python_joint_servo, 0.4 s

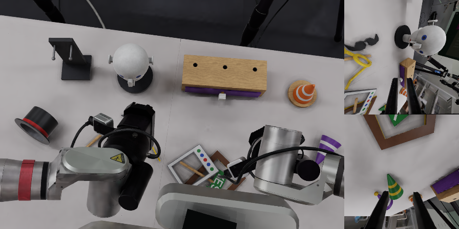R joints -54 -52 80 -106 153 -73 50, 286 -213 78, 25 -19 -95, 82 57 11, 48. L joints -39 42 -74 -111 -23 65 -98, 320 94 129, 71 -15 -69, 70 3 72, 15. Camera 129 11 934, 24 3 -97, 13 -99 0
right.servo_j([-0.934, -0.912, 1.402, -1.848, 2.677, -1.265, 0.874])
right.gripper.move(0.048)
left.servo_j([-0.673, 0.740, -1.299, -1.939, -0.401, 1.131, -1.707])
left.gripper.move(0.015)

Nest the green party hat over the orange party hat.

right.servo_j([-0.941, -0.915, 1.564, -1.847, 2.825, -1.273, 0.727])
right.gripper.move(0.056)
left.gripper.move(0.016)
